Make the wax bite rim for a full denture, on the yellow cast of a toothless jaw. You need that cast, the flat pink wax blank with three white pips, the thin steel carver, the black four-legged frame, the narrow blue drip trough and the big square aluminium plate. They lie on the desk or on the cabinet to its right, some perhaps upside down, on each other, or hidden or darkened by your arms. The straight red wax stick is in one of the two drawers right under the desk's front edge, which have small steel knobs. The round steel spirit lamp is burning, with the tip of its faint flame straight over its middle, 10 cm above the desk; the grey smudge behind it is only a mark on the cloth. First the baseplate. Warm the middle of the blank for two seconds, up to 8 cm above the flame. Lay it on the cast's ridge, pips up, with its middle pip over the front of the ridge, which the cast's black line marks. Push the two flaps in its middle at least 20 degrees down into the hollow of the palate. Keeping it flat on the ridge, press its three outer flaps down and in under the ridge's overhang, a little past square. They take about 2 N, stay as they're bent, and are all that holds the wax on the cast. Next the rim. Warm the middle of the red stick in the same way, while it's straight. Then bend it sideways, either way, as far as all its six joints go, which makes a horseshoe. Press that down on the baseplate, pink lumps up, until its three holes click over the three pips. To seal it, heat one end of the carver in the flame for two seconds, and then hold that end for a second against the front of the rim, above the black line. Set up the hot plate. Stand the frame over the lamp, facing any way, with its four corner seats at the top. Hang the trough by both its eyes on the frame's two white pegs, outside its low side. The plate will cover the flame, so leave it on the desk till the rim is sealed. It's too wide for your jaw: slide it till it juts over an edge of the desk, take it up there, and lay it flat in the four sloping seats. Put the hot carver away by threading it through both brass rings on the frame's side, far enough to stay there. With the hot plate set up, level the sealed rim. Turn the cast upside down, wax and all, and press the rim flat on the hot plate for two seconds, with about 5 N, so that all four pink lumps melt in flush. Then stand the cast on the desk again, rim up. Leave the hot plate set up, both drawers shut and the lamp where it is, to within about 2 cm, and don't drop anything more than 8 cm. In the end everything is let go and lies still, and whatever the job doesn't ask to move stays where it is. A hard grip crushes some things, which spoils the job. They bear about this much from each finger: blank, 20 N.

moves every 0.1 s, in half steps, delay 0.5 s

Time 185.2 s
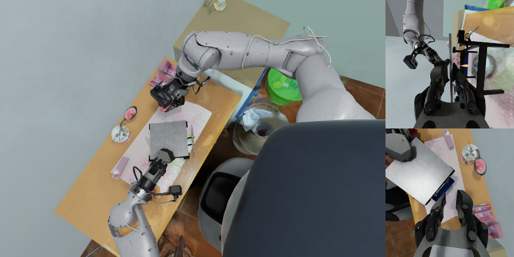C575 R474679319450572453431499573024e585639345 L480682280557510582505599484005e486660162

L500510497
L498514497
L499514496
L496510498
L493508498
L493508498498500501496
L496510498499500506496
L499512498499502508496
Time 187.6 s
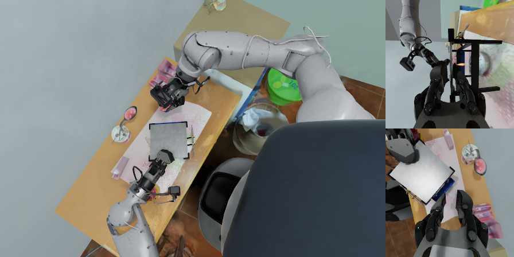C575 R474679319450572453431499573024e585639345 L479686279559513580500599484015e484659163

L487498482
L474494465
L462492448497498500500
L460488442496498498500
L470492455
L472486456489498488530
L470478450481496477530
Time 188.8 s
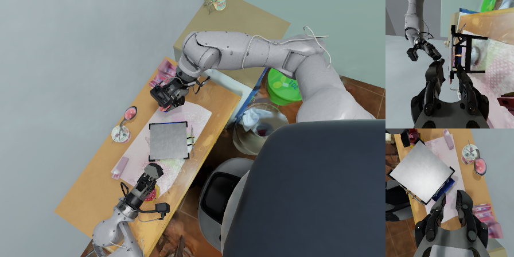C575 R474679319450572453431499573024e585639345 L468682263558514580511596475043e482655154

L484510467474496472509
L481514471474494472500
L485520473473494473500
L487522475474494475500
L488524477474494472500
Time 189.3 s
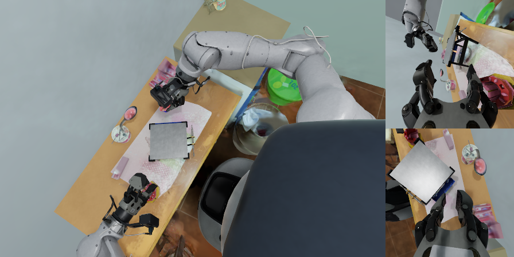C575 R474679319450572453431499573024e585639345 L463680254559518579531585458083e479650147

L486524478474494472500e483482500
L487526479474494472500e478480501
L488528477473496473500
L489530478473496473505
L489526481473494473505
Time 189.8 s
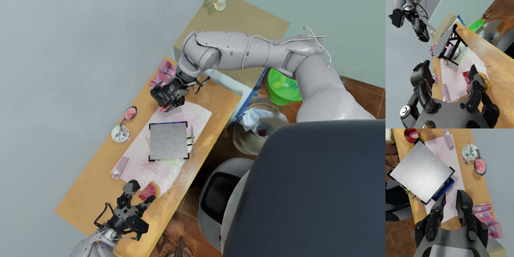C575 R474679319450572453431499573024e585639345 L458685247559521578554562442085e476647146

L494516492484496485500
L494514492488498487500e482480506
L495516489484496482500e478478507
L493522483481498484500
L497512490488498491500
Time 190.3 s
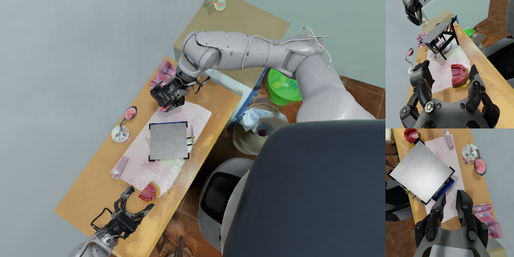C575 R474679319450572453431499573024e585639345 L455691242561524575569530434089e473644148

L498508494492498493500
L498508494492498489500e486488508
L496514491489498488500e484486512
L496516488487500489500
L496512491489498488500
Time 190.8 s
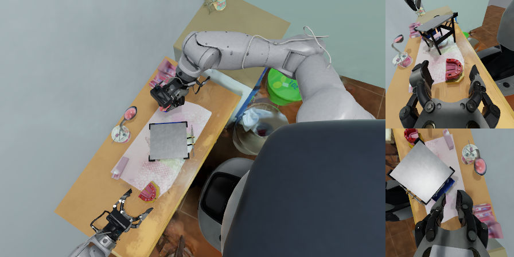C575 R474679319450572453431499573024e585639345 L453695240562525574574514434089e469641149

L499508498492500493500
L500506497
hold
hold
hold
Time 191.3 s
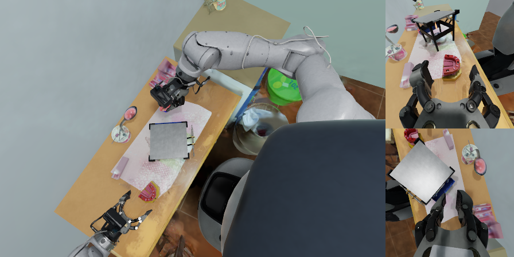C575 R474679319450572453431499573024e585639345 L452697238563524574576501435089e467639151

L509522508
L515538514502498499500
L518542514
L513536508
L510528507
L509524506e513522518
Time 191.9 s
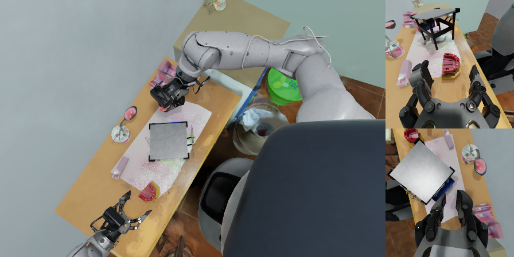C575 R474679319450572453431499573024e585639345 L452699238563526573576500435089e466638153

L508520507502500499500e512522516
L503510508
L502510503
L504512502
L505514504
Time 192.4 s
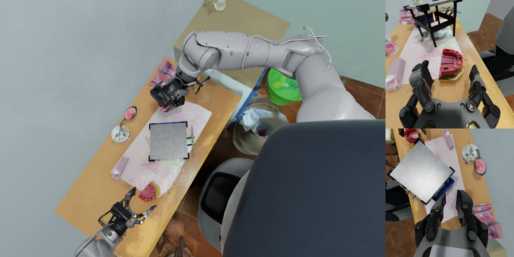C575 R474679319450572453431499573024e585639345 L455707240563526573576499435089e468643158

L507516502
L504510502
L503506500
hold
L502502499500500500460
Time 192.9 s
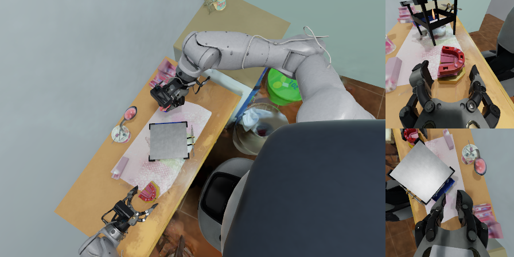C575 R474679319450572453431499573024e585639345 L456710242563524574576500436089e469645161

L502500499500500500460
L502500499500500500460
L502502499500500500460
L500500500500500500460
L500500500500500500460
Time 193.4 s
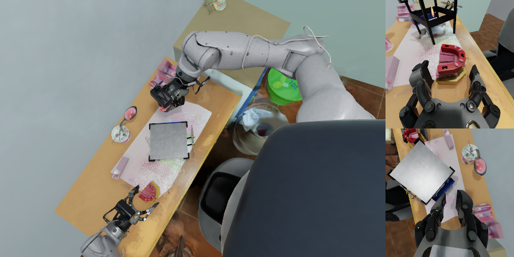C575 R474679319450572453431499573024e585639345 L456711242563524574576500436078e469646162

hold
hold
hold
hold
L506474505502498499490
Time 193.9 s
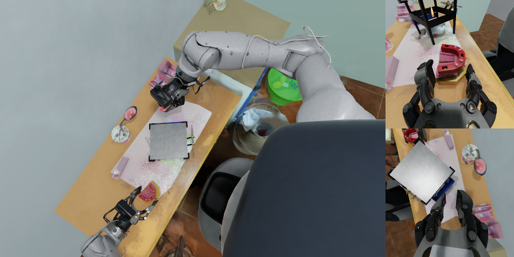C575 R474679319450572453431499573024e585639345 L457711242563524574576500435072e470646159

L510448510502494499490
L526420525509486496490
L540410540515478494490
L554412543515476494490
L554412543515476494490
L552410541514476492490
L552412541514478492490e526484451
L552414541514478492490e522484459
L555416541512478493490
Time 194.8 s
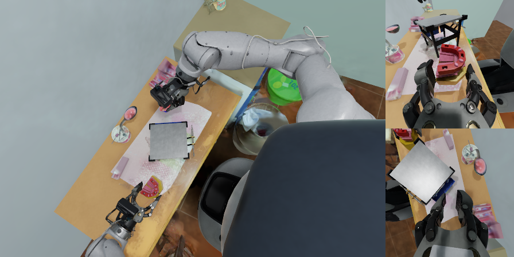C575 R474679319450572453431499573024e585639345 L463695250551518584586500448072e476645144

L537448523494486452490
L515478504478494412490
L499496498471496403490e504504499
L502496499470496398490e504504502
L501492502471496393490
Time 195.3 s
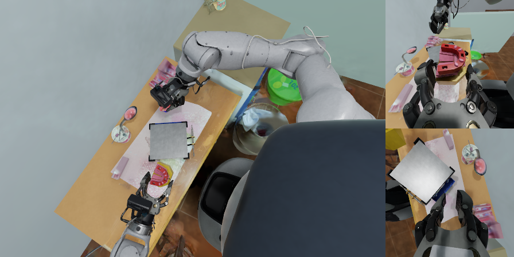C575 R474679319450572453431499573024e585639345 L475674261530506595595500470072e484644132

L501492502469496391490
L503496500467496390490
L502496499468496392490e520516500
L504494499471496397490e533528501
L500488503475492399490
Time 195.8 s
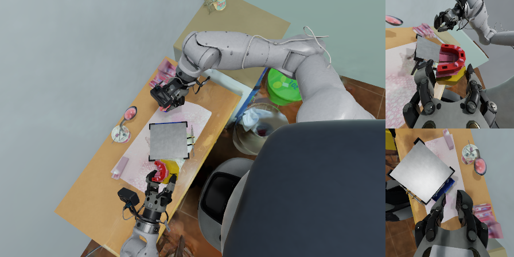C575 R474679319450572453431499573024e585639345 L477672261528504596562423485072e486644131

L500490503472494401490
L501490502473496403490
L500490503473494403490e538532507
L500492503473494403490e550540510
L497486502475492402490
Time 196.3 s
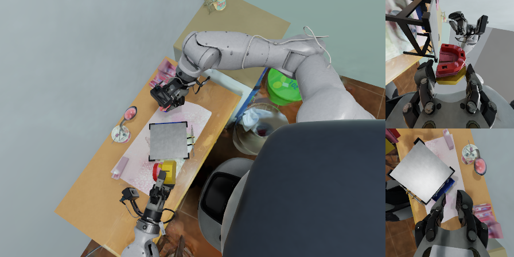C575 R474679319450572453431499573024e585639345 L477674261527506596468406515072e489646131

L497490502473494403490
L499492533494488445490
L501492562511480485490
L506494548509488496490
L506496548509488496490
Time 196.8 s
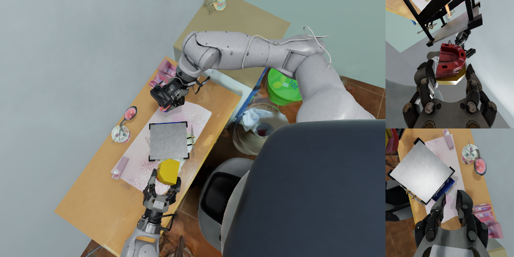C575 R474679319450572453431499573024e585639345 L478673260528507596407477529072e495652133

L497498557510482497490
L506496548510488497490
L504496539508490497490
L500496537508490497490e528524534
L505496534508492497490e526522533
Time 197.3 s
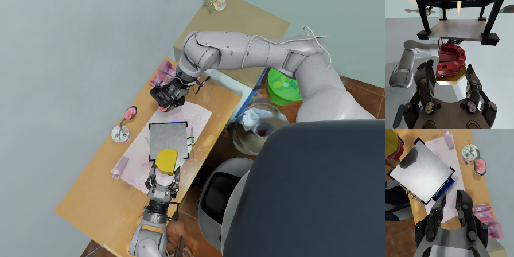C575 R474679319450572453431499573024e585639345 L477672271517500599401500517072e501658139

L499496526506492498490
L499496518504494499490
L502496516504496499490
L501502512
L502506506504498499490
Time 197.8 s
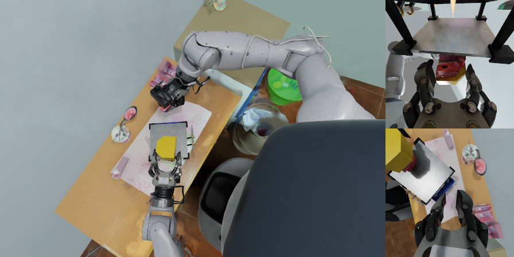C575 R474679319450572453431499573024e585639345 L479673281507493600400502507072e506664147

L499508506
L500510507
L501504504500498500490
L500496503
L502494503
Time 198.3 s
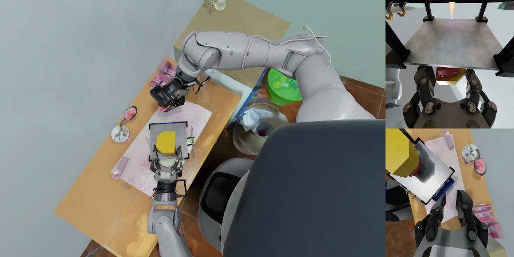C575 R474679319450572453431499573024e585639345 L478674284503491600400502503072e508666150

L500494503
L500494503
L500494503
L500496500
hold
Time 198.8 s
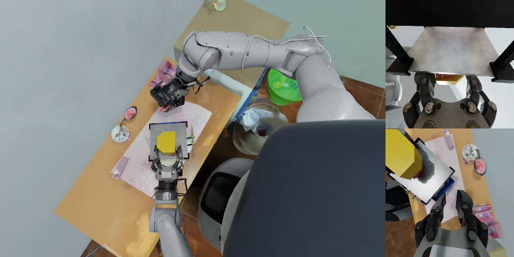C575 R474679319450572453431499573024e585639345 L478676285502491600400502502072e509667151

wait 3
L499506498
L500510497
L500514497
L500514497
L499514498
L500512500
